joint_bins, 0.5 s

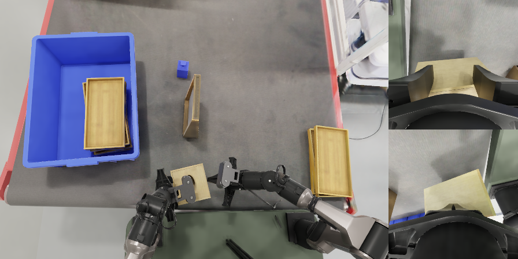R joints 50 96 -55 63 30 -75, 185 75 127, 1 68 -73, -97 17 14, 0. L joints -20 58 -33 -8 59 61, 152 218 118, 20 -17 -96, 96 23 16, 53. Camera 149 205 952, 25 -8 -96, 0 -100 8

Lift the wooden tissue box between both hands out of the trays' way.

146 159 98 153 119 116 0 205 129 142 121 139 211 160
